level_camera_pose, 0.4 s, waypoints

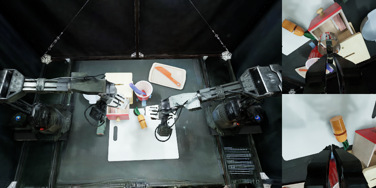R 70 818 234, -30 96 -1, -96 -30 -1, 0. L -97 717 287, 8 99 15, -86 -1 51, 12. Camera 919, 1 91 41, 100 -1 0
R518704308470596499404470499000 L476679322508599515414499551012

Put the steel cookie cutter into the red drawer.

L475682323509598516413500549000
